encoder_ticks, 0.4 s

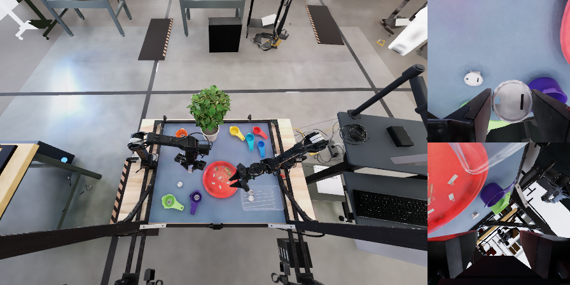R joints 20 84 27 34 1 45, -140 -84 140, -32 87 -38, -75 1 66, 51. L joints 3 103 76 -72 25 -65, -58 165 121, -42 10 -90, -34 -94 6, 33. Camera -301 19 1035, 43 0 -90, 0 -100 0
2280,3000,2360,2438,2054,2561,51,2077,3220,2917,1228,2327,1308,33

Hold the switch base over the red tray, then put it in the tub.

2280,3000,2360,2438,2054,2561,52,2019,3231,3082,1243,2296,1089,0
